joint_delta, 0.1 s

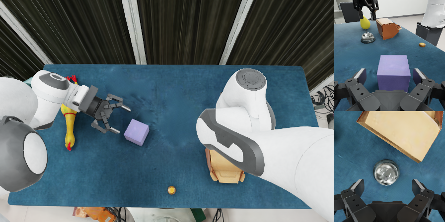R joints 8 8 2 -138 1 146 111, 490 -162 112, 0 2 -100, -55 84 2, 85. L joints 17 40 -1 -106 -49 91 108, 499 193 92, -30 -88 -38, -94 33 -2, 85. Camera 215 13 890, 38 2 -92, 4 -100 0

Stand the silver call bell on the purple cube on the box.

R504541498526488516519501 L495510501507517493499501
